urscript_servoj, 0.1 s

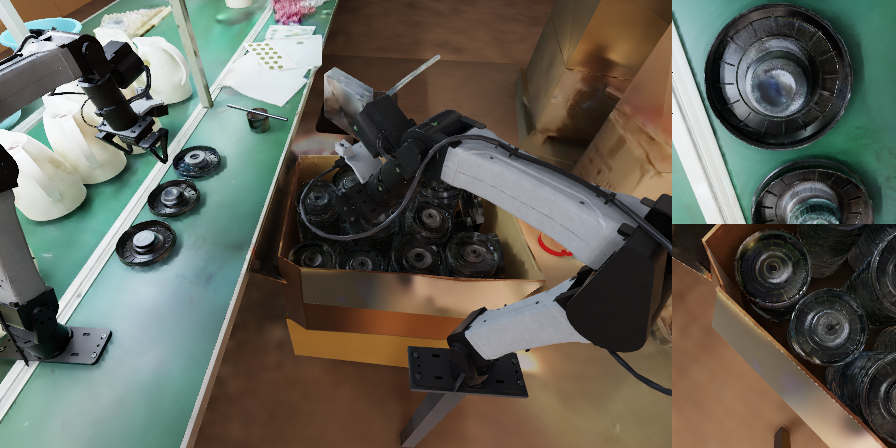R joints 45 72 70 -60 1 0, 215 -192 203, 34 32 -88, 69 -72 1, 98. L joints -13 112 113 -83 0 3, 386 311 179, 12 -4 -99, -28 -96 0, 97. Camera -230 -170 672, 65 4 -76, 6 -100 0
servoj([0.7799, 1.2545, 1.2233, -1.0511, 0.0113, 0.0039]) # right
rq_move(1) # right
servoj([-0.2222, 1.9599, 1.9682, -1.4506, 0.0077, 0.0610]) # left
rq_move(2) # left

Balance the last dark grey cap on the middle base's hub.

halt
